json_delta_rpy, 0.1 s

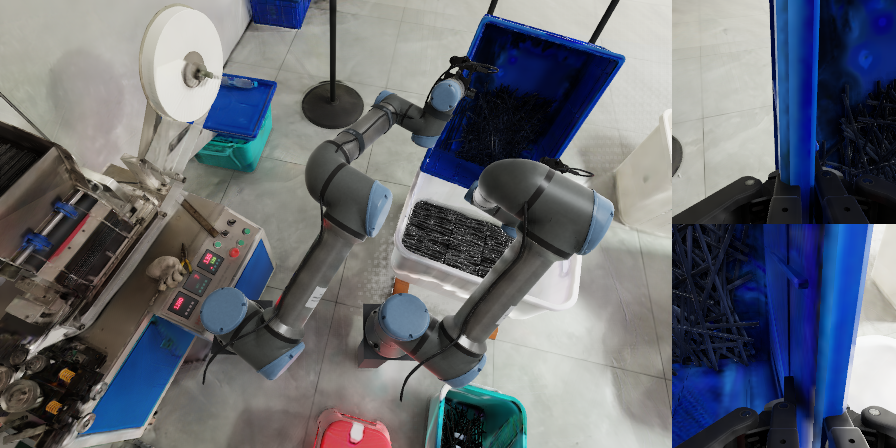R 542 -767 743, 64 -41 -65, -51 -86 5, 12. L 783 -452 941, 75 -40 -52, -45 -89 2, 6. Camera -197 -46 1778, 46 0 -89, 3 -100 2

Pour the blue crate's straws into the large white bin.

{"right": {"position": {"x": 1.5, "y": -6.5, "z": -0.9}, "rotation": {"roll": -0.2, "pitch": -0.7, "yaw": 0.0}, "grip": 0.00}, "left": {"position": {"x": -0.5, "y": -4.8, "z": -0.3}, "rotation": {"roll": -0.4, "pitch": -0.8, "yaw": -0.1}, "grip": 0.00}}
